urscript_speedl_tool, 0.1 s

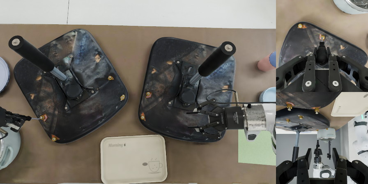R 196 636 -4, -91 42 -6, 6 -1 -100, 45. L -417 644 3, 0 100 -1, -87 1 50, 26. Camera 874, 1 99 15, 100 -1 0

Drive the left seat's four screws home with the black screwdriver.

speedl(in_tool([0.000, 0.000, 0.000, 0.00, 0.00, 0.00]), a=5) # right
rq_move(123) # right
speedl(in_tool([-0.001, -0.001, 0.004, 0.00, 0.00, 0.00]), a=5) # left
rq_move(255) # left
